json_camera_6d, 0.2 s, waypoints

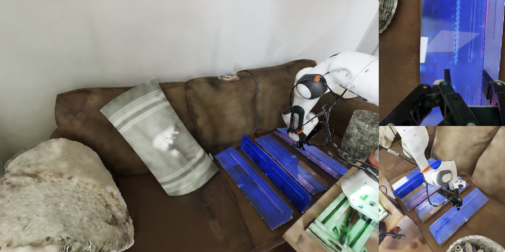R 784 138 1234, 59 67 45, -76 65 1, 41. Camera 883, 5 -80 -59
{"arm": {"position": [0.784, 0.138, 1.234], "rotation": [0.284, 0.344, -0.895, -0.757, 0.653, 0.011], "gripper": 0.041}}

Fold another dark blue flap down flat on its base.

{"arm": {"position": [0.773, 0.145, 1.232], "rotation": [0.271, 0.362, -0.892, -0.753, 0.657, 0.038], "gripper": 0.041}}
